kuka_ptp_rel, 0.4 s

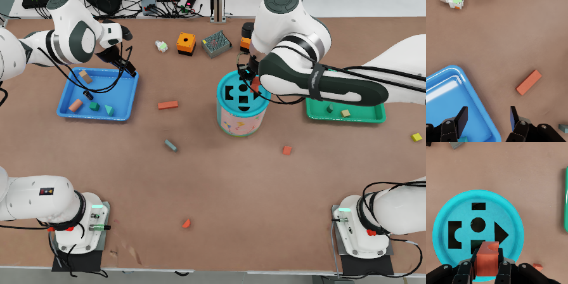R joints 20 0 27 -117 -6 123 50, 405 -120 292, 14 0 -99, -1 -100 0, 29. L joints 5 2 -20 -132 -15 140 30, 521 365 188, 7 -21 -98, -55 -82 14, 63. Camera -98 3 1024, 36 2 -93, 1 -100 -2

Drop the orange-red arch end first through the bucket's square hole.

R: PTP_REL {A1 1.09, A2 2.26, A3 0.52, A4 0.51, A5 -1.63, A6 1.58, A7 1.90}
R: GRIP(0.0)
L: PTP_REL {A1 3.42, A2 1.27, A3 3.22, A4 -0.90, A5 -5.32, A6 1.65, A7 16.00}
L: GRIP(62.1)
